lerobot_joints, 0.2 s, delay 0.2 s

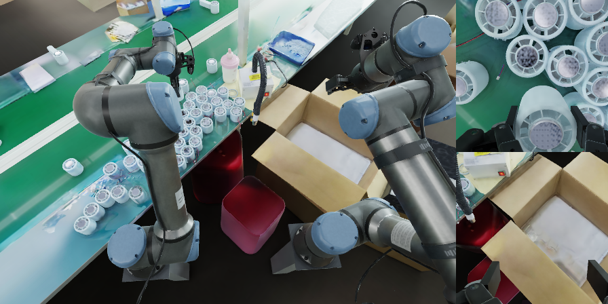R joints -73 -55 -112 -77 83 15, 375 -363 405, 45 0 -90, 0 -100 0, 87. L joints -87 -122 -80 -68 90 88, 696 209 118, 0 0 -100, -100 -7 0, 56. Camera -144 19 954, 51 -3 -86, -6 -100 0
{"right_j1.pos": -72.9, "right_j2.pos": -55.0, "right_j3.pos": -112.4, "right_j4.pos": -77.1, "right_j5.pos": 82.6, "right_j6.pos": 14.7, "right_grip.pos": 100, "left_j1.pos": -87.2, "left_j2.pos": -121.9, "left_j3.pos": -79.6, "left_j4.pos": -68.2, "left_j5.pos": 89.9, "left_j6.pos": 87.9, "left_grip.pos": 64}

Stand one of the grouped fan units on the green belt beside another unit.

{"right_j1.pos": -72.9, "right_j2.pos": -55.0, "right_j3.pos": -112.4, "right_j4.pos": -77.1, "right_j5.pos": 82.6, "right_j6.pos": 14.7, "right_grip.pos": 100, "left_j1.pos": -83.9, "left_j2.pos": -126.8, "left_j3.pos": -72.6, "left_j4.pos": -70.5, "left_j5.pos": 89.9, "left_j6.pos": 85.3, "left_grip.pos": 51}
